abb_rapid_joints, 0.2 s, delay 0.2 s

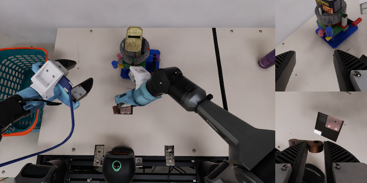R joints 36 99 -67 31 53 7, 235 15 92, -7 46 -88, 21 -86 -47, 26. L joints -5 61 -41 -51 33 79, 311 161 210, 67 -47 -57, -68 -70 -22, 62. Camera 109 -27 685, 29 1 -96, 1 -100 -1
T_ROB_R: MoveAbsJ [36.0,98.5,-67.3,30.6,53.5,7.1], vmax, fine, tool0;
T_ROB_R: g_MoveTo 25.9;
T_ROB_L: MoveAbsJ [-4.6,61.1,-41.3,-50.7,33.5,79.3], vmax, fine, tool0;
T_ROB_L: g_MoveTo 62.0;

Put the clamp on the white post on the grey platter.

T_ROB_R: MoveAbsJ [21.4,92.9,-66.4,45.1,60.3,4.5], vmax, fine, tool0;
T_ROB_R: g_MoveTo 0.0;
T_ROB_L: MoveAbsJ [-22.0,60.2,-41.2,-25.0,14.5,65.1], vmax, fine, tool0;
T_ROB_L: g_MoveTo 54.4;
